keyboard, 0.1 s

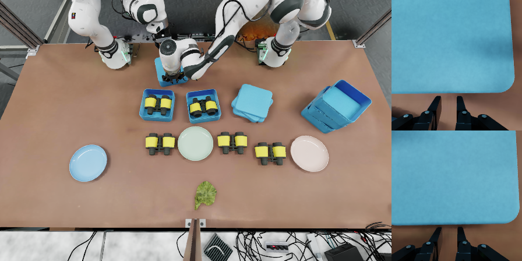R -196 874 853, 4 98 -21, -97 -1 -23, 24. L -142 871 635, -6 96 26, 98 0 22, 24. Camera 936, -1 94 33, 100 1 0

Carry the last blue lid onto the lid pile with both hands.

L> x1
